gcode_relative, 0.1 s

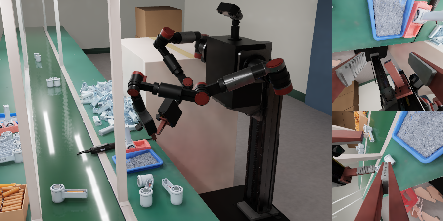R 415 61 197, 65 36 -67, -51 -44 -74, 0. L 461 81 212, -37 -41 -83, 14 -91 39, 70. Camera 943 1615 903, -32 -88 -34, -94 34 0

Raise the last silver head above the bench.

T2 G91 G1 X-0.5 Y0.0 Z0.6 A0.0 B0.0 C0.0 S70.0
